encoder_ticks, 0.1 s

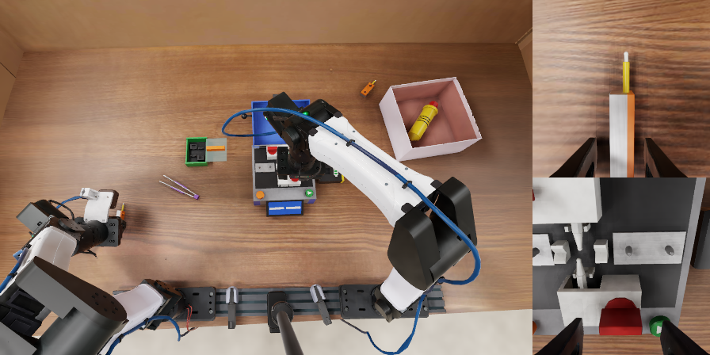R joints 35 110 88 -69 0 35, 291 -48 104, -2 -1 -100, -1 -100 1, 49. L joints 51 85 35 -28 16 54, 188 412 16, 33 -3 -94, -6 -100 1, 30. Camera 63 31 787, 31 -1 -95, -1 -100 0
2445,3299,3044,1263,2047,2444,49,2633,3016,2442,1725,2227,2660,30

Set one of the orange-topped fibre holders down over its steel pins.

2403,3255,3145,1195,2078,2441,50,2633,3016,2442,1725,2227,2660,31
